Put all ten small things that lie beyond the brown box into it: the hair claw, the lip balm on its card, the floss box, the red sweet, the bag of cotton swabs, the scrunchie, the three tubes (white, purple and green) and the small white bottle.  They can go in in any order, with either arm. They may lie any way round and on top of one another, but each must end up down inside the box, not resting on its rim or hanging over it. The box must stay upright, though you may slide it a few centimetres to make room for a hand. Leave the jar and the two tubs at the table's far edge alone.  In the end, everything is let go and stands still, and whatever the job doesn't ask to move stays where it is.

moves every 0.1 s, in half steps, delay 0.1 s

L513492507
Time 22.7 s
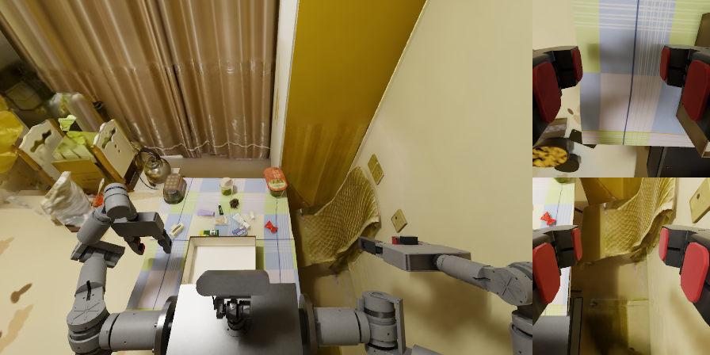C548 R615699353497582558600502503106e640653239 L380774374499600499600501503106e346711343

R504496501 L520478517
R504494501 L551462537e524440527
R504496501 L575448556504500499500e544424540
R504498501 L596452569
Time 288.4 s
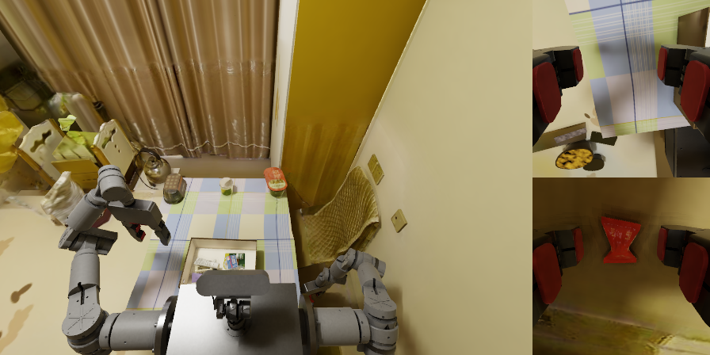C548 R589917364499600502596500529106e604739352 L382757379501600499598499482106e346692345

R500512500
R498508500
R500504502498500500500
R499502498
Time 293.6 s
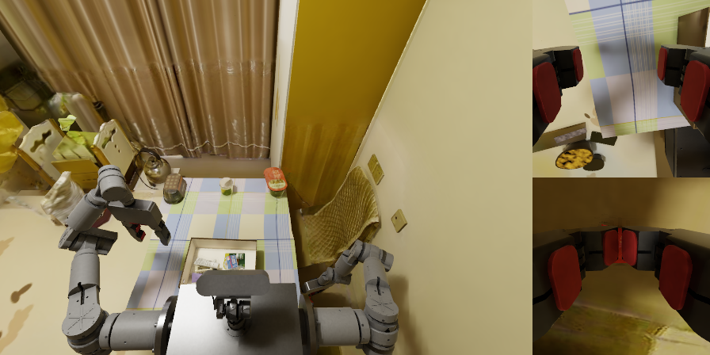C548 R589905366497600508596501528008e609728357 L382757379501600499598499482106e346692345

R501486506502500500507
R500494502500500500507
R500498502500500500508
R500500500500500500508
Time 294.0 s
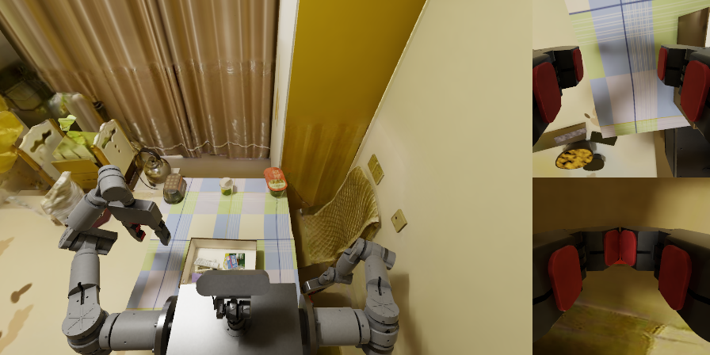C548 R589903367497600509596501528006e610725358 L382757379501600499598499482106e346692345

R500500500500500500508
R500500500500500500507
R500500500500500500507
R500500500500500500506
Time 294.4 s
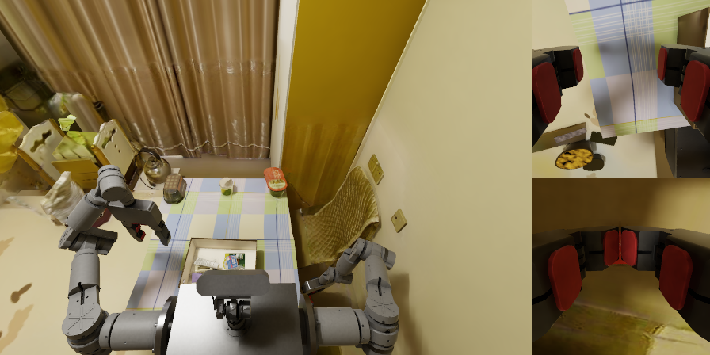C548 R589903367497600509596501528005e610725358 L382757379501600499598499482106e346692345

R500500500500500500505
hold
hold
hold
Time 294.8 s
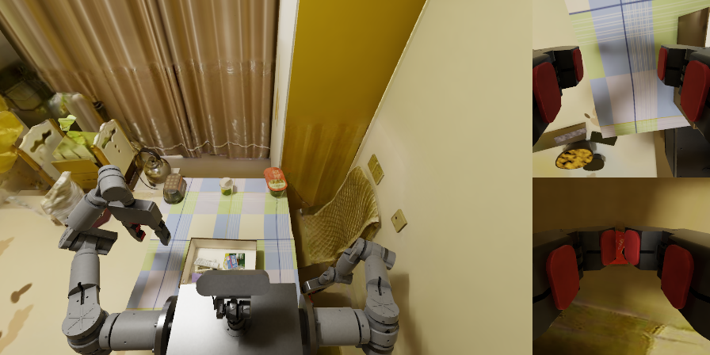C548 R589903367497600509596501528016e610725358 L382757379501600499598499482106e346692345

hold
hold
R500500500500500500507
R500500500500500500508
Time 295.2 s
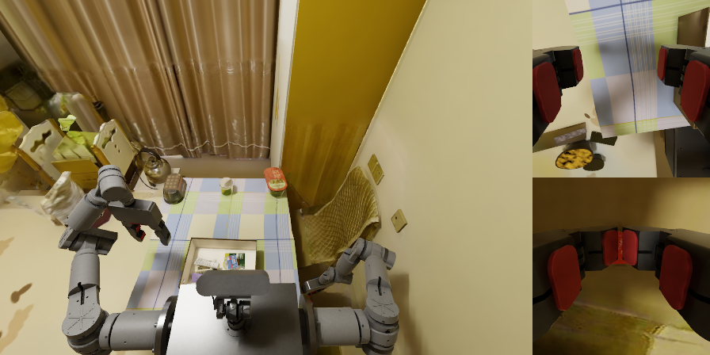C548 R589903367497600509596501528007e610725358 L382757379501600499598499482106e346692345

R500500500500500500508
R500500500500500500506
R500500500500500500507
R500500500500500500506
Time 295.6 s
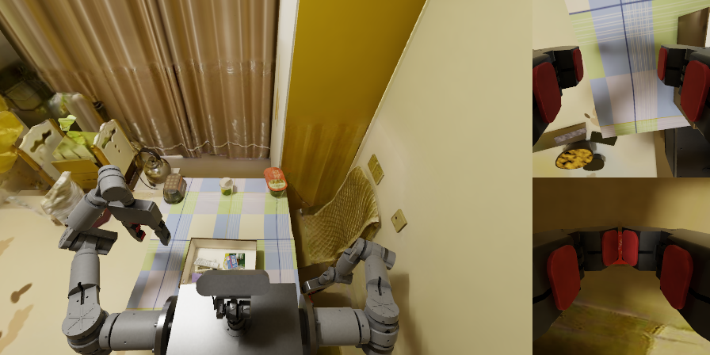C548 R589903367497600509596501528006e610725358 L382757379501600499598499482106e346692345

hold
hold
hold
hold
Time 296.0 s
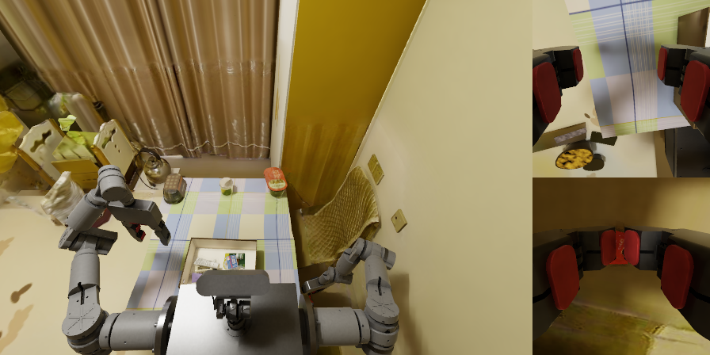C548 R589903367497600509596501528013e610725358 L382757379501600499598499482106e346692345

hold
R500506498500500500540
R501512496498500500540
R500524492496500499540
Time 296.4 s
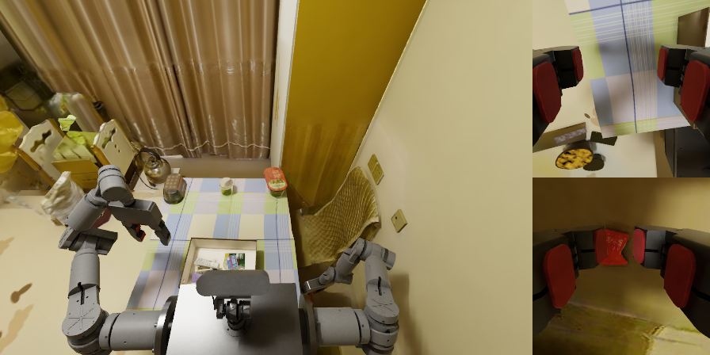C548 R589903367497600509596500528049e610726357 L382757379501600499598499482106e346692345

R497534487494500499540
R498532485494500499533
R498530485494500499517
R498522491
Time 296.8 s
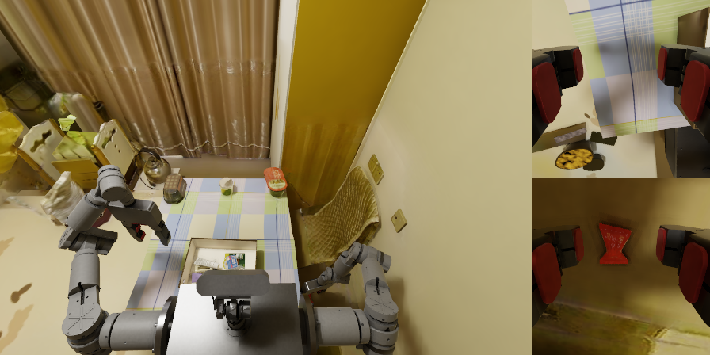C548 R589910366498600505596500528105e607731356 L382757379501600499598499482106e346692345

R498512493
R499506498
hold
hold
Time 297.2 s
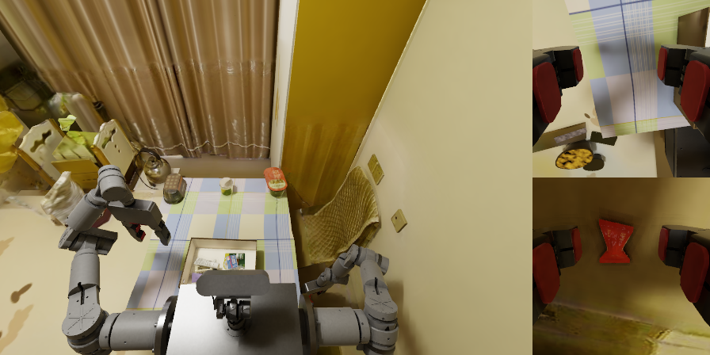C548 R589912365498600504596500528106e606734355 L382757379501600499598499482106e346692345

hold
hold
R497508497498502500500
R495518495496504499500
R494522492496506499500
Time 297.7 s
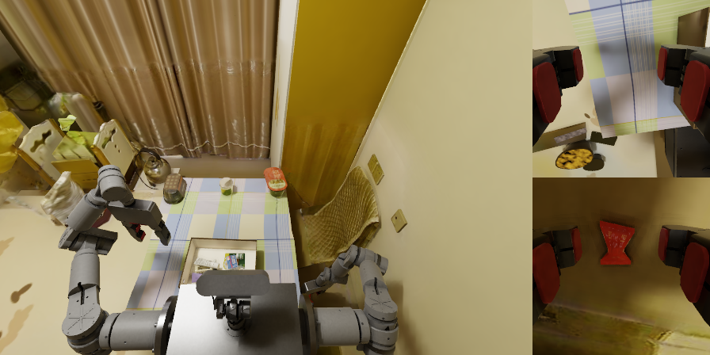C548 R588914365499600503596500527106e605735354 L382757379501600499598499482106e346692345

R494524490496506499500
R496520493
R496516493498504500500
R497514495
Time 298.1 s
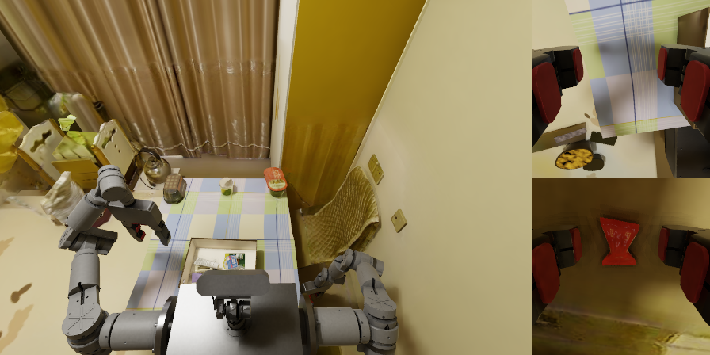C548 R588918363499600501597500524106e602739352 L382757379501600499598499482106e346692345

R497512495498502500500
R497506497
R499504498
hold
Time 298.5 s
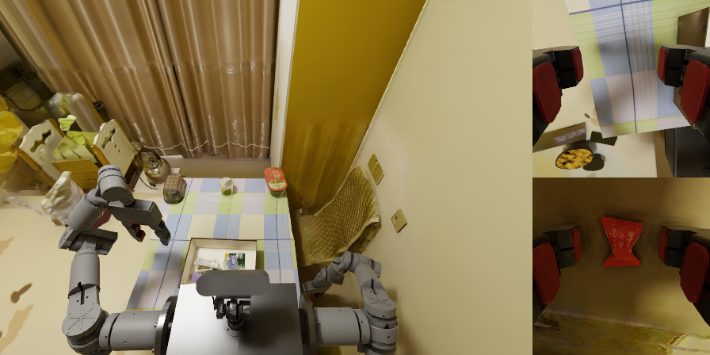C548 R587920363500600501597500523106e600741351 L382757379501600499598499482106e346692345

hold
hold
hold
R500500500500502500495
R501500502500502500495
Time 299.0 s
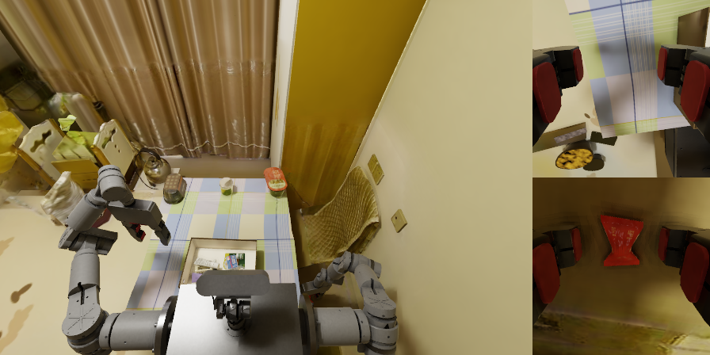C548 R587920362500600500597500523101e600742351 L382757379501600499598499482106e346692345

R503502503500500500495
R504502499500500500495
R502502499500500500495
R502502500500500500495
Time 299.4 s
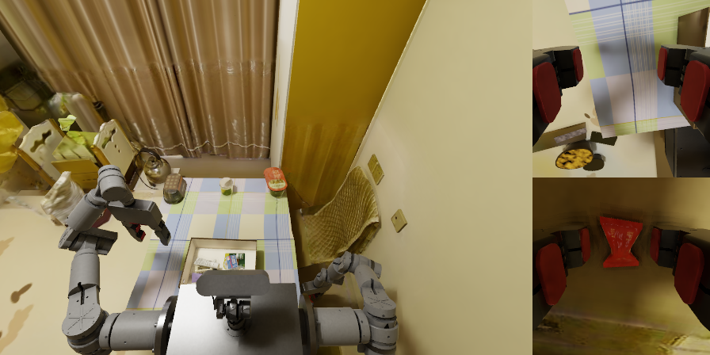C548 R587920363500600500598500522086e601742350 L382757379501600499598499482106e346692345

R500502500500500500495
R500502500500500500495
R500502500500500500495
R500502500500500500495
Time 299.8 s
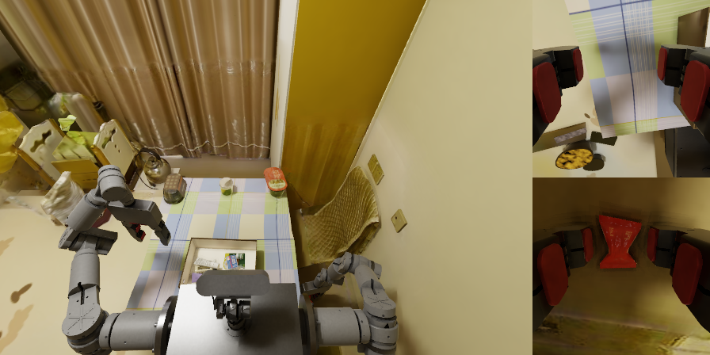C548 R588921363500600501598500522074e601742350 L382757379501600499598499482106e346692345

R500502500500500500495
R500500500500500500495
R500500500500500500495
R500502500500500500495
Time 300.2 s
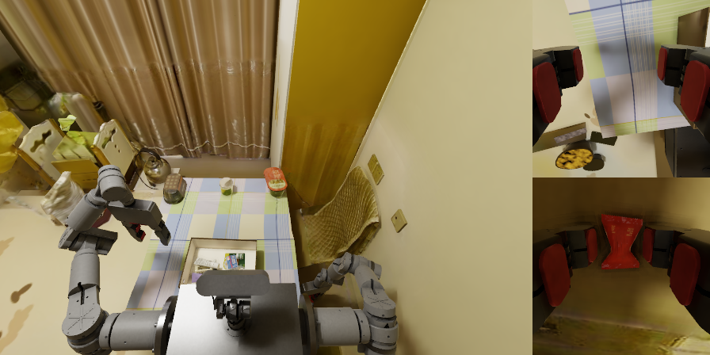C548 R588921363500600501598500522033e601743350 L382757379501600499598499482106e346692345

R500502500500500500495
R500500498500500500495
R500498500500500500495
R501500502500500498495
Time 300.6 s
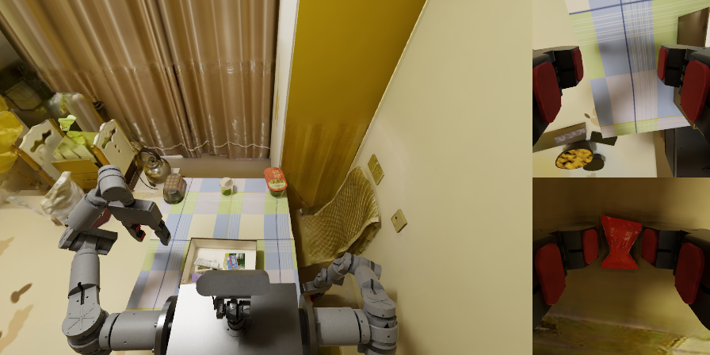C548 R588921363500600500598500522037e601743350 L382757379501600499598499482106e346692345

R500500500500500500495
R499500498500500500495
R500500500500500500496
hold
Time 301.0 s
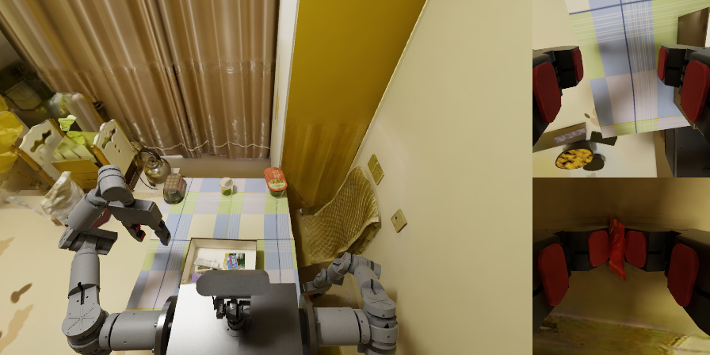C548 R588921362500600500598500522006e600743350 L382757379501600499598499482106e346692345

hold
hold
R500500500500500500507
hold
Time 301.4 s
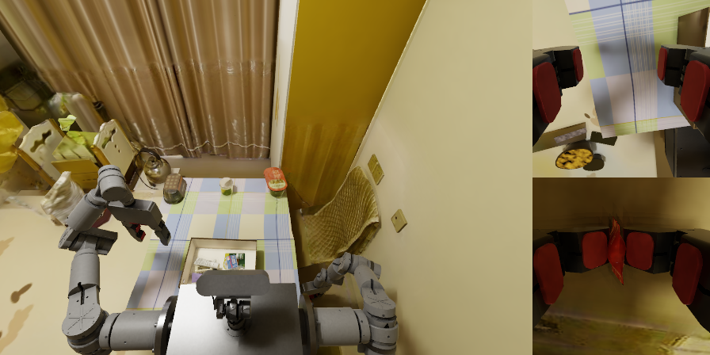C548 R587921363500600500598500522002e600742350 L382757379501600499598499482106e346692345

R500492502
R499486504
R501468511506500501500
R502452515508500502500
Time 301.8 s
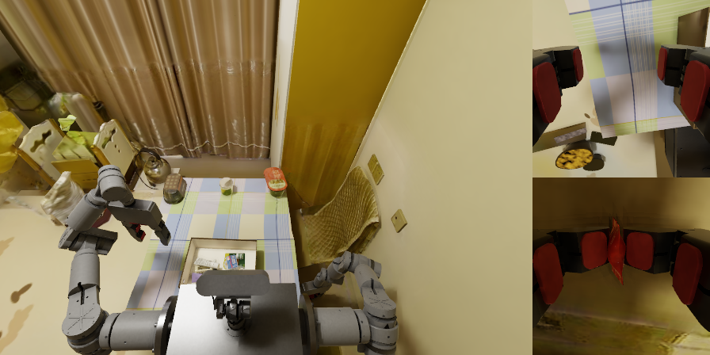C548 R587919362499600501598501522002e601740351 L382757379501600499598499482106e346692345

R503432521510500502500
R503416523514500503500
R501398531516500504500
R503390530516500504500
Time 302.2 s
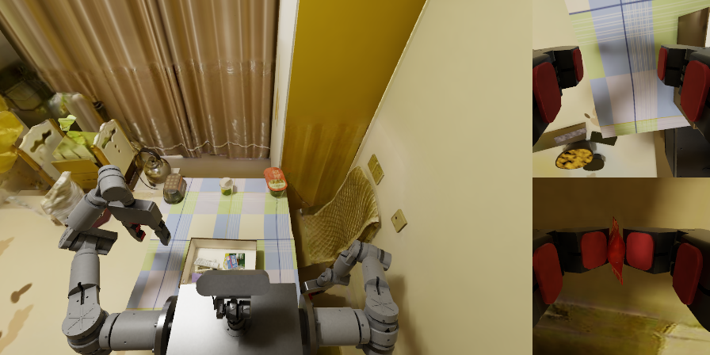C548 R587903366497600508598501522002e608726358 L382757379501600499598499482106e346692345

R502388527514500503500
R501384531514500501500e515402516
R501386529514500501500e510404509
R501384531514500503500
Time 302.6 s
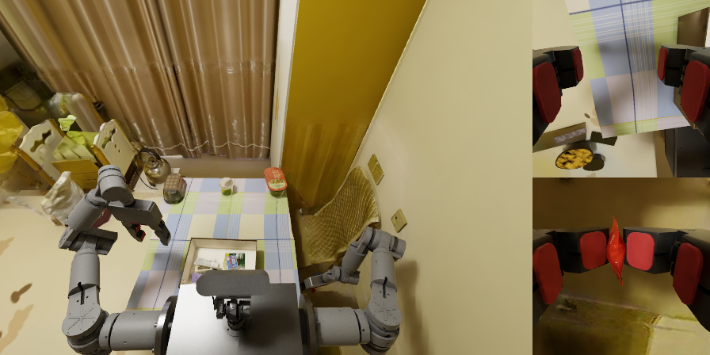C548 R588880371495598519597500522002e614706361 L382757379501600499598499482106e346692345

R499384529512500503500
R499386537512500503500
R499390547510500502500
R497394555510500502500e501394478
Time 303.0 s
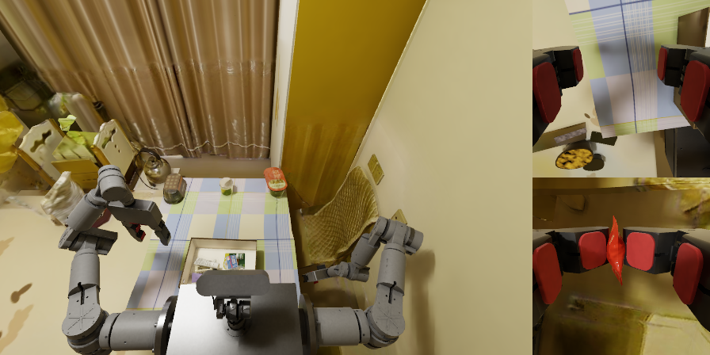C548 R588853378493596527597501523002e618683359 L382757379501600499598499482106e346692345

R494400565508498502500e492396473
R496404575
R493410579504498501500
R492412582504496501500
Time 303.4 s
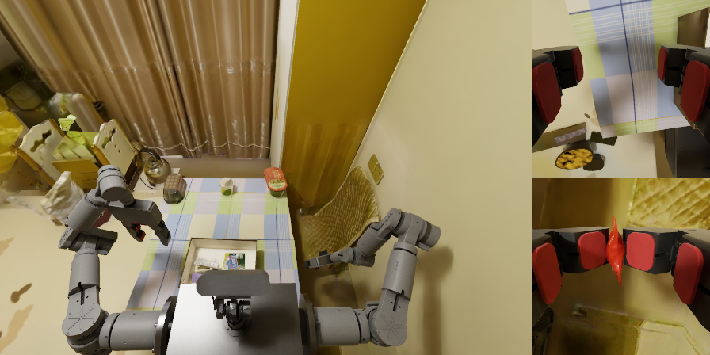C548 R587833393492595531597501524002e617663353 L382757379501600499598499482106e346692345

R491418586
R489422586500496500500
R488424583
R488422582500496500500
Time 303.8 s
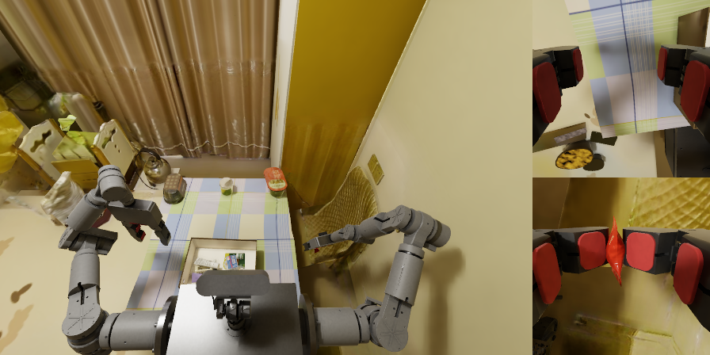C548 R585818409491595531596501526002e615652348 L382757379501600499598499482106e346692345

R483414570500494500500
R479408559500494500500
R476396546502492500500
R473392526502490500500
